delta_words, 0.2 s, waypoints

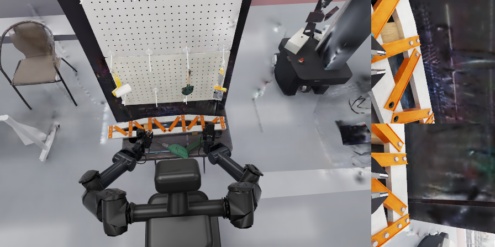R 150 1350 735, 11 41 90, 99 1 -12, 19. L -246 1355 685, 24 45 86, 97 -3 -26, 19. Camera 1452, -1 87 49, 100 1 0

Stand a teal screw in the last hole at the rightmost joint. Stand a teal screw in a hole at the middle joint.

R right 6 up 2 near 15 tipnear 9 cw 8 tipleft 2 open 1 L left 5 up 10 near 3 tipnear 8 cw 11 tipleft 4 open 1
